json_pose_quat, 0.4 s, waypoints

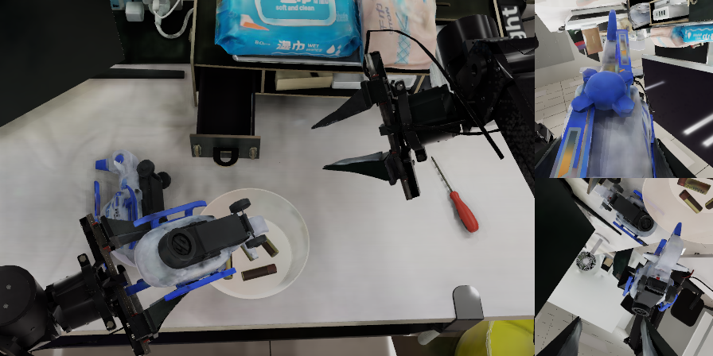R 344 -116 241, -3 89 -46, -78 -30 -54, 44. L 238 59 174, 42 -91 -2, 90 41 17, 71. Camera -5 -2 849, 45 -6 -89, -4 -100 5
{"right": {"position": [0.344, -0.116, 0.241], "rotation": [0.464, -0.772, 0.364, 0.237], "gripper": 0.044}, "left": {"position": [0.238, 0.059, 0.174], "rotation": [0.621, 0.435, 0.565, -0.325], "gripper": 0.071}}

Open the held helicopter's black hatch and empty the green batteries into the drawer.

{"right": {"position": [0.296, -0.067, 0.240], "rotation": [0.345, -0.786, 0.433, 0.275]}, "left": {"gripper": 0.031}}
